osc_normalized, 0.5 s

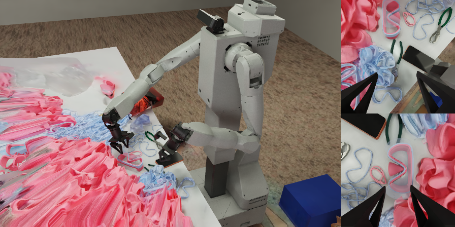R 645 59 93, -25 26 -93, 74 67 -2, 57. L 457 238 145, 28 -32 -91, -74 -67 1, 89. Camera 875 1506 1325, -27 -78 -56, -94 33 0

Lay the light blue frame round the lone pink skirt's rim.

[0.031, 0.022, -0.073, 0.005, 0.001, 0.012, -0.19, 0.004, -0.008, 0.003, 0.000, 0.002, 0.004, -1.00]
